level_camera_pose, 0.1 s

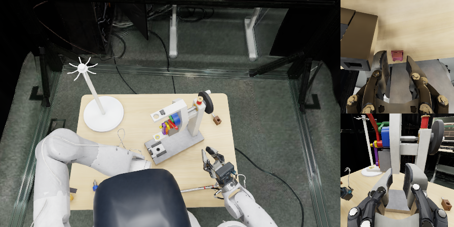R 162 996 336, -54 -29 79, 82 -1 57, 18. L -114 1234 194, -4 97 -26, 99 0 -17, 30. Camera 1255, 2 90 44, 100 -2 0
R540749334446471579582499557018 L472809299496597474599500483030

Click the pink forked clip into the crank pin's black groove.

R540749334446471579582499557019 L471810298496597474599500483030
